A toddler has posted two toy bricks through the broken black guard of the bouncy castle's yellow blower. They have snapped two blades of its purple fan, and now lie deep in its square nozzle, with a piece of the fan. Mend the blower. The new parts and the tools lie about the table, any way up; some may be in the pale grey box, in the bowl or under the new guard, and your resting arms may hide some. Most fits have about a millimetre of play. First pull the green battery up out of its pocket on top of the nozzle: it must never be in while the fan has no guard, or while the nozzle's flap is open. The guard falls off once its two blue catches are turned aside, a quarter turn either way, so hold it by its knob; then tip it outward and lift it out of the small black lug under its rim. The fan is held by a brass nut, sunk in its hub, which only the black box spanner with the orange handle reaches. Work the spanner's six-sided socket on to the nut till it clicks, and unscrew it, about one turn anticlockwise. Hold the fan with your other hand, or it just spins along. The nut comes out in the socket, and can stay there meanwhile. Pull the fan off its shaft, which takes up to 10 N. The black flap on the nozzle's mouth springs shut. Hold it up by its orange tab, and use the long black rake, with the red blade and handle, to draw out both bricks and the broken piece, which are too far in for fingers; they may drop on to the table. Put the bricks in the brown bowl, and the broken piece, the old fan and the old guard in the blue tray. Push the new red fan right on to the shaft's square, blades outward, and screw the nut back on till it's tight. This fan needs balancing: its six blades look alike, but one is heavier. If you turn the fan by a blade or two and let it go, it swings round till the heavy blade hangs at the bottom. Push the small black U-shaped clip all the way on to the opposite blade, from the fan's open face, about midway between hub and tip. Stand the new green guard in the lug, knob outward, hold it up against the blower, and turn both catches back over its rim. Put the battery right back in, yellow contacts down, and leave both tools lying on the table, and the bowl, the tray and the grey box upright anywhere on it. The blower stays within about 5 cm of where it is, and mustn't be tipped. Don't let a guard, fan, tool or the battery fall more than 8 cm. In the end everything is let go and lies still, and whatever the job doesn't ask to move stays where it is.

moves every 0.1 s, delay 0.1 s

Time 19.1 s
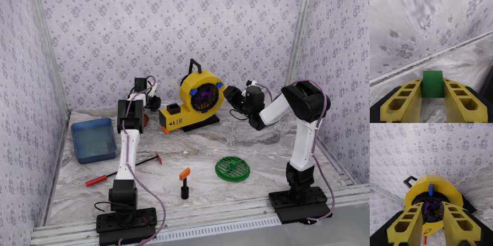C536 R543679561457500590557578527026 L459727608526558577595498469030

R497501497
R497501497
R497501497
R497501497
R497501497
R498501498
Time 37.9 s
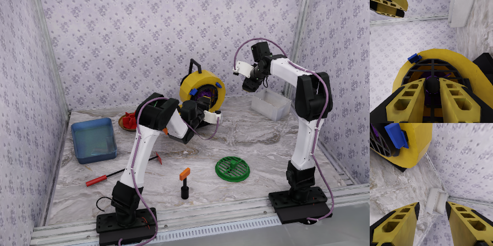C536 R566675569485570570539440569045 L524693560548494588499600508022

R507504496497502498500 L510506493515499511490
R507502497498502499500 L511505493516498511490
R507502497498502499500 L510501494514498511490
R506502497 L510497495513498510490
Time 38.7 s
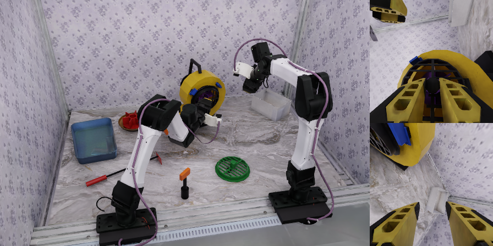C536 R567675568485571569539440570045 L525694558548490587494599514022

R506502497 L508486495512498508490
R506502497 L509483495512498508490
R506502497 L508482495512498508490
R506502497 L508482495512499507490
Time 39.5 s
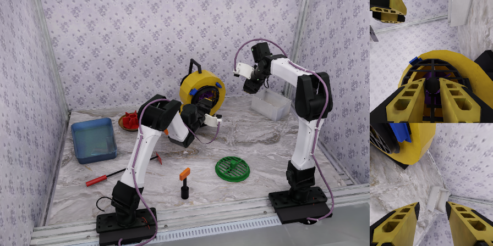C536 R568676568487572568539440570046 L525694558548490587493599515022

R502499499 L508482495512499507490
L508482495512499506490
L507482496511499504490
L505483497509499503490
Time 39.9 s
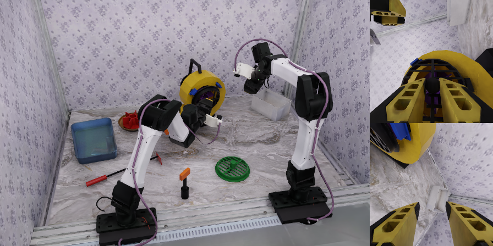C536 R568676568487572568539441570046 L526693558548489587489598518022

L505486497508500502490
L505486498507500502490
L505486498507500502490
L504487498507500501490
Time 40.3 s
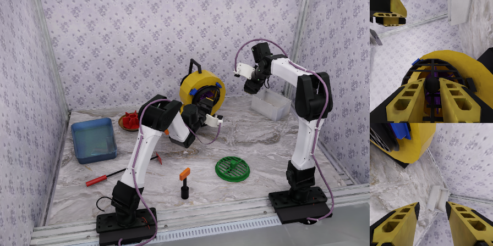C536 R568676568487572568539441570046 L526693558548488587488597520022

L504487498507500501490
L505486498507500501490
L504487498507500501490
L504487498506500501490
L505487498506500501490
L504487498507500501490
L504487498507500501490
L504487498507500501490
L504487498506500501490
L504487498506500501490
L504487498506500501490
L504488498506500501490
L507482493506500501490
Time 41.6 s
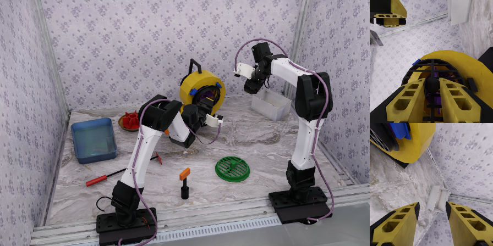C536 R568676568487572568539441570046 L526693557548488587487597520022

L509477487505500500490
L511473475505500500490
L512471464505500500490
L510466457504501498490
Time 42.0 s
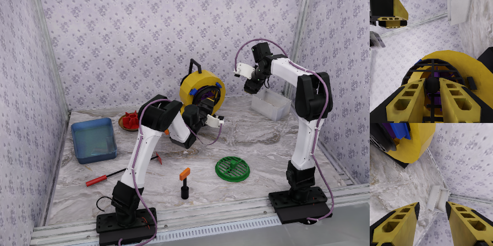C536 R568676568487572568539441570046 L527689553546488588486597521022

L507470455502500498490
L503481466
R491502487498496498500 L492480477496498497490
R483504475497491497500 L482479485492497495490
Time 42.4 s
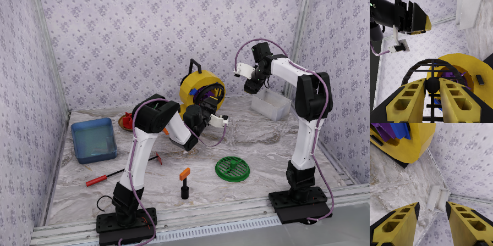C536 R568676568487572568539441571046 L529680541546484587490597523022

R475506464495487495500 L476477485488497493490
R478508466496488495500 L481485489488498494490
R476515463493488494500 L478494490486498494490
R477522461491487493500 L475506490483497495490
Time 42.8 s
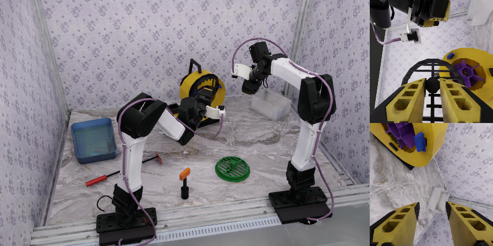C536 R562673560483572567530439574046 L521666536541482590499598520022

R475525456490486492500 L469509487480497495490
R480522462492488493500 L477508490484498496490
R481520462492488493500 L475507487485497495490
R481520460492488493500 L474513484483497494490
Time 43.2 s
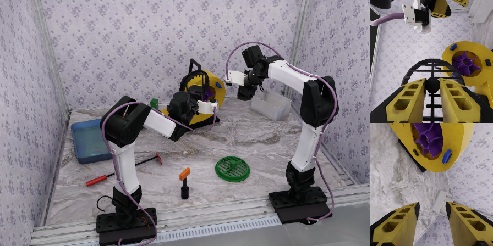C536 R555676550479577561518442580046 L511660532535488593507599510022

R477522455491486492500 L468517480481496494490
R482521461492488493500 L475514485484497495490
R483521462492489493500 L475516485485497494490
R483522460492488492500 L474525484484496494490
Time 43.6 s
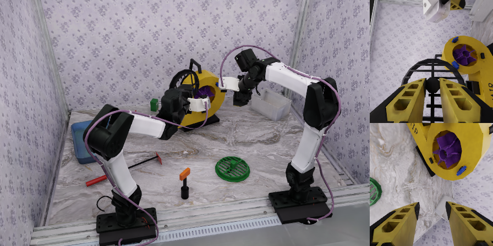C536 R547677540475580555505445583046 L501657526530493595516599502022

R480523455491487491500 L468530480482495493490
R484521461492488492500 L475525485485496495490
R486521462492489492500 L475523490487496493490
R486521460492489491500 L473527494486495492490
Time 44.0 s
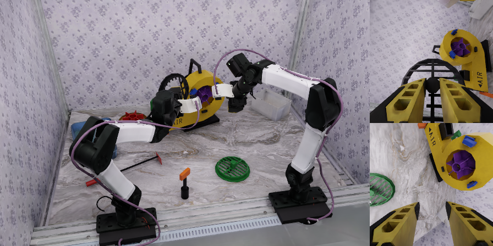C536 R541679531472583548493448585046 L492659521524499597524597495022

R482521455492487490500 L468533493485494491490
R486519461492489492500 L477528494487496493490
R487519463492489492500 L479526498488497491490
R486519463492489491500 L479528503488497490490
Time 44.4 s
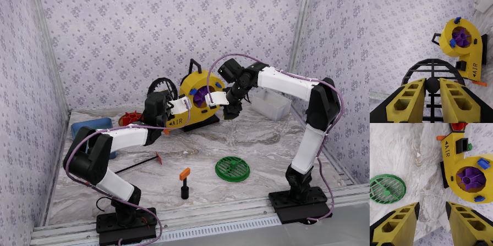C536 R534681519472587541479453586046 L481662519515504599535593491022

R481519457492487490500 L474532505488495488490
R484517464493489492500 L484528503490499491490
R484517467493491491500 L487526504491500490490
R483519466492490491500 L486525507491500488490
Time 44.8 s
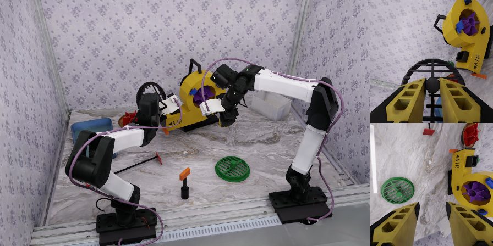C536 R528682509471589534465457583046 L470666521505509599546588490022

R478521461491489490500 L480527510491499486490
R483520466492491491500 L489526508491501489490
R484520465492492491500 L490529509491502488490
R484519463491491490500 L490531511490501487490
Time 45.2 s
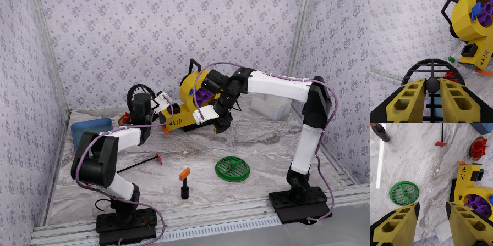C536 R522684500472592529454461580046 L461668523498511599556583492022

R480520458491489490500 L482533513490499486490
R484520464491491490500 L490528511491501488490
R487521464491491490500 L490525511493501487490
R485521461490491489500 L489524512493501486490
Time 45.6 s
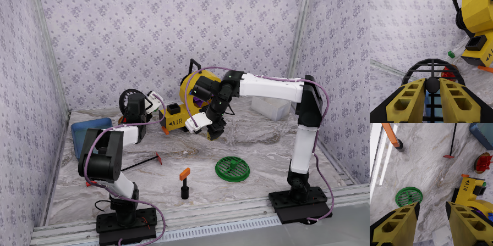C536 R514686490474594522443467575046 L452674526492517598566575492022

R481521456490489489500 L483525515493499485490
R486521460491490490500 L490519513495501487490
R488522461491490489500 L491514514496501486490
R489521460491490488500 L488510516497500485490
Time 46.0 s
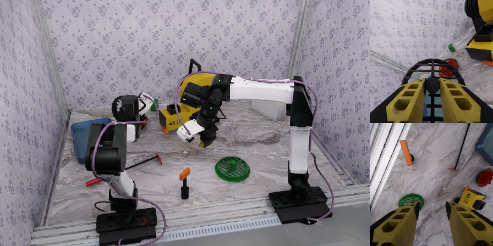C536 R507687481475595517434471569046 L444681528487524596573568493022

R483521455490488488500 L482511519497498484490
R489522460491490488500 L488506517498500487490
R492527460491490487500 L488507518498500485490
R492530461491489487500 L484508520498499483490
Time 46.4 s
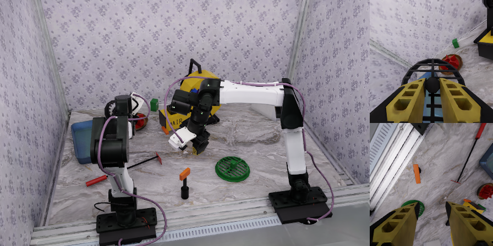C536 R500689471478597509425477563046 L435686531482530594582557498022

R490531460492488487500 L480511521497498483490
R496528468493491488500 L477515521496497482490
R504522478494494490500 L477518521495497481490
R510517487495496491500 L479518520495497481490
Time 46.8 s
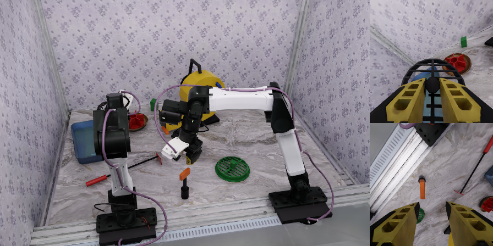C536 R495693463482598505420482557046 L424688536476534591589545506022

R510515489496497492500 L478521519494497481490
R510515489496497492500 L478524519493497480490
R509515490496497492500 L479525519493497480490
R510515490496498492500 L478526518493497479490
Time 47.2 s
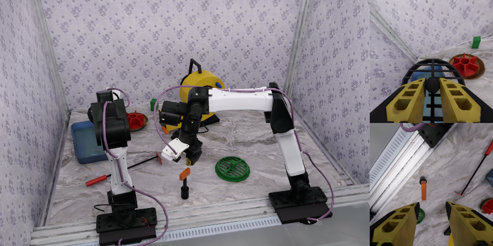C536 R495693463482598504420482557046 L412692541472540587593532515022

R510515490496498492500 L477528518492497479490
R509515490496498492500 L479527517492497480490
R510515490496498492500 L478529517492496479490
R509515490496498492500 L480531516492497478490
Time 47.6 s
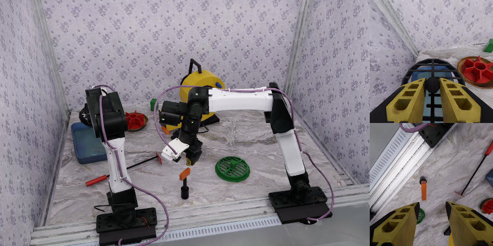C536 R495693463482598504420483557046 L401696545470546583595519524022

R509515490496498492500 L482532515492497479490
R509515490496498492500 L491528510493499483490
R509515490496498492500 L501531507494502486490
R509515490496498492500 L507533506495504488490
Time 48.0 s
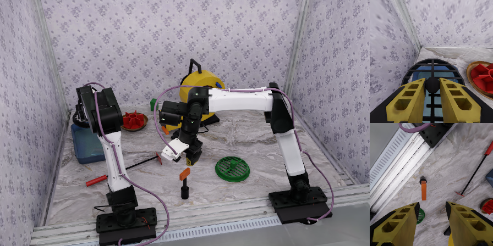C536 R495693463482598504419483557046 L394700548469552580595509531022

R508514492497498492500 L507534506495504490490
R506512494498498494500 L505531506496504491490
R504507496499499496500 L505525507498504493490
R503503497 L505522507499504493490
